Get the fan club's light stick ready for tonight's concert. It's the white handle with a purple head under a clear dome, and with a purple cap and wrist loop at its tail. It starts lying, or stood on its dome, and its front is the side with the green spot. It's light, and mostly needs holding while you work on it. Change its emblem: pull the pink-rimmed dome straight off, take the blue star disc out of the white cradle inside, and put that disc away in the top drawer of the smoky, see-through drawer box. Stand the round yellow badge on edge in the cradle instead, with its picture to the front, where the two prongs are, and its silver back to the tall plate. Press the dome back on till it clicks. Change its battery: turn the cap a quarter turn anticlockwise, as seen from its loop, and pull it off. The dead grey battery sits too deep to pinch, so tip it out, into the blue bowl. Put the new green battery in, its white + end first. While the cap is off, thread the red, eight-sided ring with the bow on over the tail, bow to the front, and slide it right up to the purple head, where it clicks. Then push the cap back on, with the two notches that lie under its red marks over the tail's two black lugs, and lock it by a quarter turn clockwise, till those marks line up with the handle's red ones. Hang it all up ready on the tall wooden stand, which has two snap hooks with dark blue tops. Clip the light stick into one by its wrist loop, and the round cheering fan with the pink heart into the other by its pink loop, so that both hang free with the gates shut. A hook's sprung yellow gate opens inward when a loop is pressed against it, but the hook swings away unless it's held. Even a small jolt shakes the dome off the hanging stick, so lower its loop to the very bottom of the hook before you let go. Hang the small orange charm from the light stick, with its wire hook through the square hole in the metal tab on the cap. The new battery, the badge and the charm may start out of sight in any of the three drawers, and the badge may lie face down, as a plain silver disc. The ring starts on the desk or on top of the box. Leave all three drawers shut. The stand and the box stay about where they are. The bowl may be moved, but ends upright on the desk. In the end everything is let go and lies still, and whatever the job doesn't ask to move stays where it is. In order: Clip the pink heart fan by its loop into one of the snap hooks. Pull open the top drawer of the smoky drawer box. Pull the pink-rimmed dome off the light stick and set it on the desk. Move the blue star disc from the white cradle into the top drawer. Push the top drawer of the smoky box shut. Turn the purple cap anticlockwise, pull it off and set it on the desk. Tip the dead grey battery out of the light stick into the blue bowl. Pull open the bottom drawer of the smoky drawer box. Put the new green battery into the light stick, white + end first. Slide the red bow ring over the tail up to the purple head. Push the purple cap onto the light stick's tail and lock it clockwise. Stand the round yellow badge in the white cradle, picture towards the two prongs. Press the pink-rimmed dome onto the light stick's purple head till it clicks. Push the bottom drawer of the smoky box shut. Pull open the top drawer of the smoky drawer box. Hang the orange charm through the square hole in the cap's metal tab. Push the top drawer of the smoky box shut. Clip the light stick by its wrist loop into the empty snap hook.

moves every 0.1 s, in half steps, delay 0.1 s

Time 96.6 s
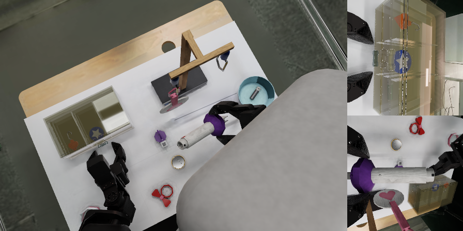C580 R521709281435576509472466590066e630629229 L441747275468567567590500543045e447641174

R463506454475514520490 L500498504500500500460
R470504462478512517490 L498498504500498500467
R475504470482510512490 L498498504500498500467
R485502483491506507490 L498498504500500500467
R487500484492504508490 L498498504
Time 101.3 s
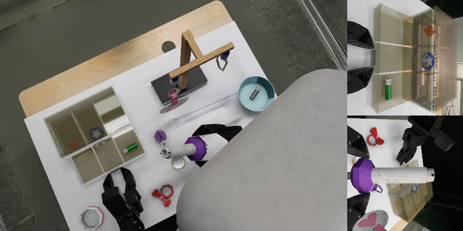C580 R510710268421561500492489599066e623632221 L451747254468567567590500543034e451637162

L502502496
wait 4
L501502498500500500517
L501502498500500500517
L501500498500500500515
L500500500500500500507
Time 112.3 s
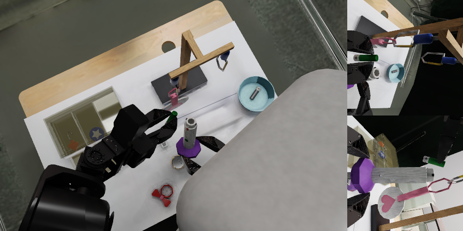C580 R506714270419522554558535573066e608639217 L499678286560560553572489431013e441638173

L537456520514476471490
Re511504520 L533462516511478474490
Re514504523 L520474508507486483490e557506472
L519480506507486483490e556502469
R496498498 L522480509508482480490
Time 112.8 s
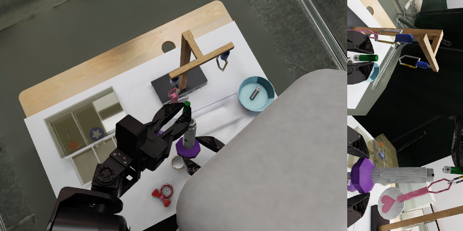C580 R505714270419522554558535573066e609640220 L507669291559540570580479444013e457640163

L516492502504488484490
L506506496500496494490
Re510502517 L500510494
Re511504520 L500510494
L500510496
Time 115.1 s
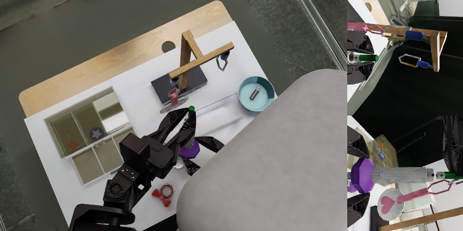C580 R505714270419522554558535573066e611641224 L509675287558535573581477446013e463637156

L497520492
L497520492
L499516493
L499516491
L499516491
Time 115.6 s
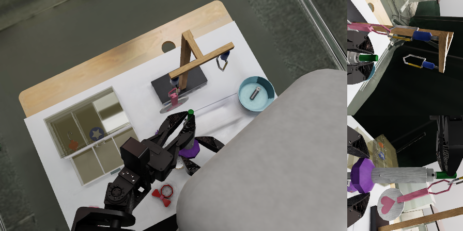C580 R505714270419522554558535573066e611641224 L508678286558535573581478446013e463636155

L499518491
L499514493
L500510496
L499506497
hold
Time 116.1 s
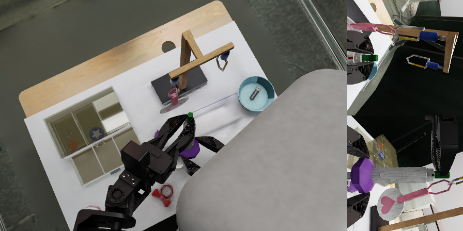C580 R505714270419522554558535573066e611641224 L508681285558536573581477446013e463636154

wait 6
L500500500500500500516
L500500500500500500516
L500500500500500500514
L500500500500500500506
hold
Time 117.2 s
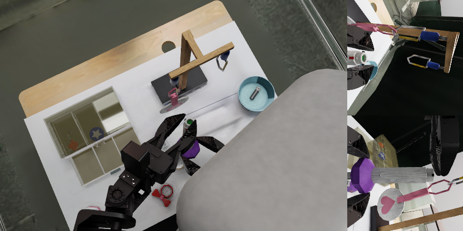C580 R505714270419522554558535573066e611641224 L508681285558536573581477446027e463635153

hold
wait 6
L485490479
L467480458
L464502446499502508529
L467528443500506515529
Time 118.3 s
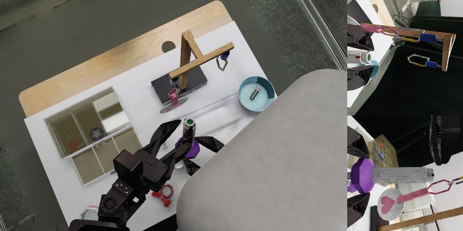C580 R505714270419522554558535573066e611641224 L503680277558537572581480445041e460630149

L480530455499506513522
L483540458498506514509
L483546456499508517500
L482558449498510521500
L487538469499506513500
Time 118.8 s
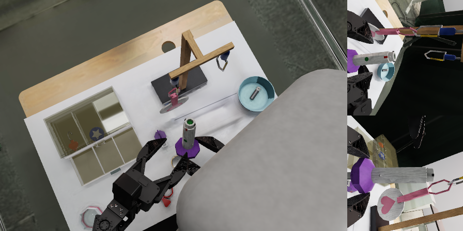C580 R505714270419522554558535573066e611641224 L499690266557546568579491439056e456623144

L487538469499504513500
L484548461499506517500
L483560452498508521500
L489538469499506513500
L493538469494504508500
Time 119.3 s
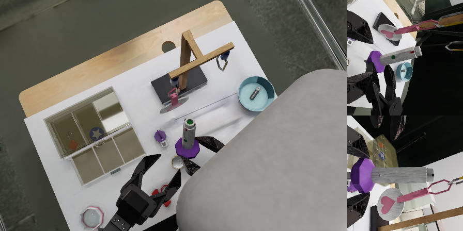C580 R505714270419522554558535573066e611641224 L495700258555553565576501435056e453620142

L488552465489504511500
L487564458486504514500
L493538475492502510500
L493536480487500505500
L490554472480500507500
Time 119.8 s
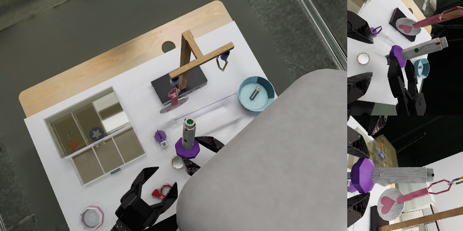C580 R505714270419522554558535573066e611641224 L493712250551564558575500434056e452620143

L487562469477500508500
L488562471477500508500
L489562474477500508500
L492558477480500507500e515526515
L495538485488500504500e515520511
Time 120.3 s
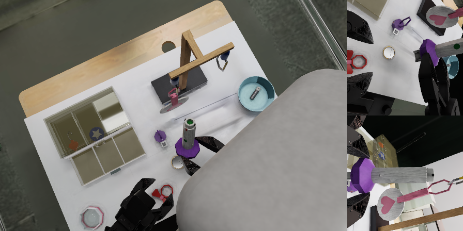C580 R505714270419522554558535573066e611641224 L489729241546578542575491434056e453624146

L496530490490498504500
L492532488489500506500
L498530490490500502500
L497524492493500501500
L498520495492500503500
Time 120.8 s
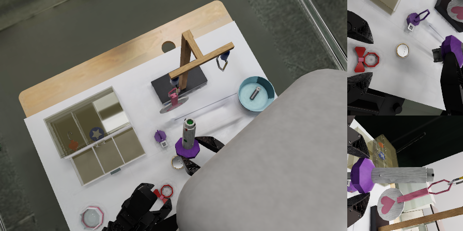C580 R505714270419522554558535573066e611641224 L488737237543583535575488435056e454627148

L497516497495500502500
L500512500497500501500
L499514497495500502500
L499514497
L498512499497500501500
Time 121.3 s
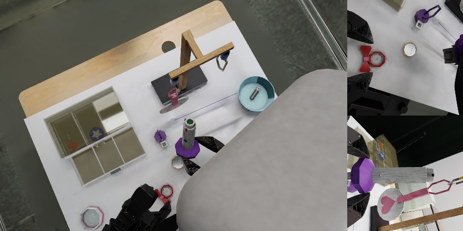C580 R505714270419522554558535573066e611641224 L487740235542585531575486436056e455629150

L498508499
hold
hold
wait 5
L513514505
L521524511
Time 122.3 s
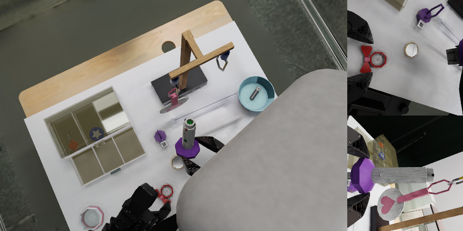C580 R505714270419522554558535573066e611641224 L489743236542586530575486436056e456631151

L525524513
L517520511500502500500
L514516508
L508508508
L505508504
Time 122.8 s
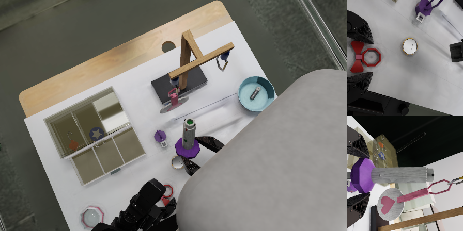C580 R505714270419522554558535573066e611641224 L492747238542586530575486435056e458634154

L501512503
L500516500
L499516502
L499514502
L501506503500500500460
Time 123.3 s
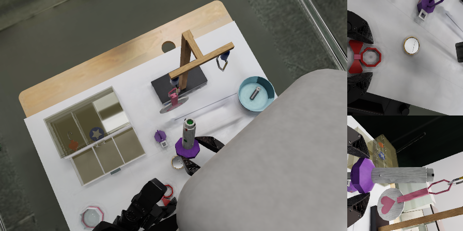C580 R505714270419522554558535573066e611641224 L492750238542586530575486435056e458635155

L499502502500500500460
L499500502500500500460
L501502498500500500462
L501502498500500500462
L501502498500500500462
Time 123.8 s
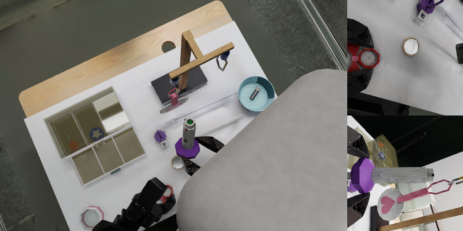C580 R505714270419522554558535573066e611641224 L492750238542586530575486435040e458635155

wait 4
R502500501504500495490 L501472498
R503502503508498492490 L501442498
R505504504508498490490 L499422502
R505506504506498492490 L497446501
R503502503507498494490 L495450513503504497490
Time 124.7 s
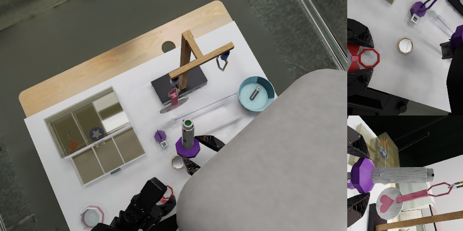C580 R506714271419523554559527576066e612641225 L493738239543585530574486435040e455632152

R503504503510498491490 L493442521504508495490
R505506504511498489490 L489430532507508494490
R503504503507498494490 L493452521504506495490
R503504503505498493490 L489452521503506497490
R503504503508498490490 L491442527504508495490
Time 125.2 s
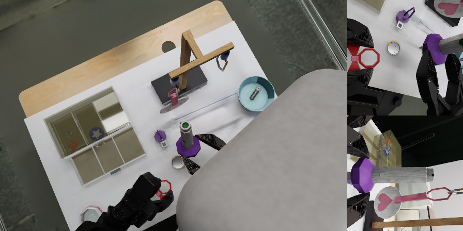C580 R506715271420525554559519579066e613640225 L492726242548583528570483430040e451629152

R503502508510498491490 L486430540509510495490
R503504503507498494490 L489452526506506496490
R505504504508498492490 L489452528506506496490
R504504506508498490490 L494442530505510493490
R504504506511498489490 L488432540509510495490
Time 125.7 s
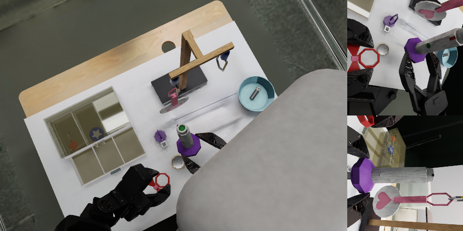C580 R506716273421527555558508581066e614640226 L490712250555579528563483424040e446628154

R505504504511498489490 L490432541506506492490
R505506504511498489490 L491432542502502490490
R504504506511498489490 L491436542504498491490
R504504506511498489490 L496438546501490487490
R504504506511498489490 L501438546494484482490
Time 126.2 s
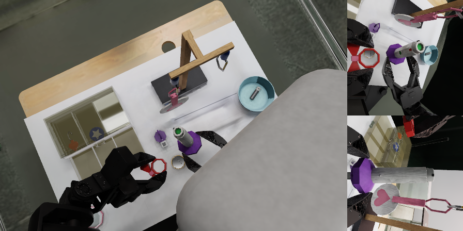C580 R507717274422528556557494582066e615639227 L489696258563573529561477424040e443631160

R505504504508498490490 L500442548494484482490
R505504504511496489490 L502442548494482482490
R504504506512496487490 L504444547494480482490
R504504506511498489490 L505448545496482483490
R504502506513498490490 L507464540497486486490
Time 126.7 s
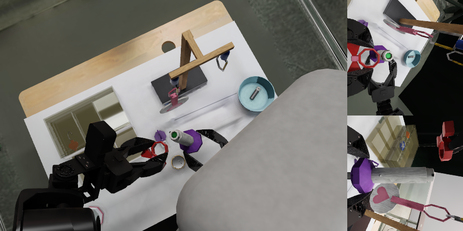C580 R508718275424531557553479582066e616639227 L491682270569563535568460438040e448639168

R505506504512498487490 L509476536497486486490
R504504506508498490490 L509484525498490490490
L507500514500496496490
R504500502 L506510507
L508516501
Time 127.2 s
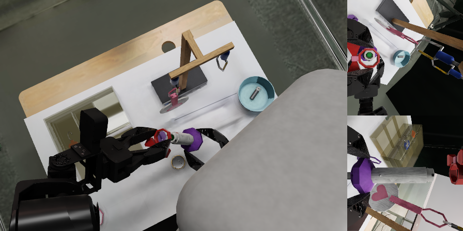C580 R508719276424532557550472582066e617639227 L493681274571560538568456442040e452643172

L507514499
L507512499
L504510500
L504510500
L505510498
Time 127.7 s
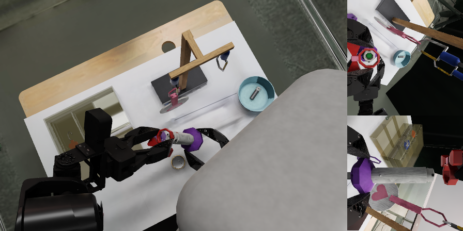C580 R508719276425532557550472582066e617639227 L494683274571560538568456442040e452643172

L505510498
L503506499
hold
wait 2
L506508500502502501490
L510516502504506502490
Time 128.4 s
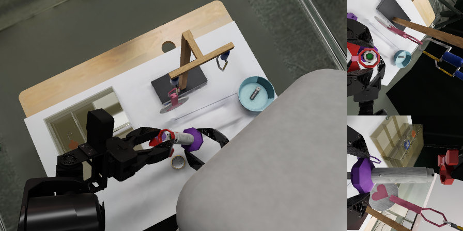C580 R508719276425532557550472582066e617639227 L495685275571559537568456441040e453643172

L513522501502506501490
L511522500502506501490
L510522502
L508524501
L511524500
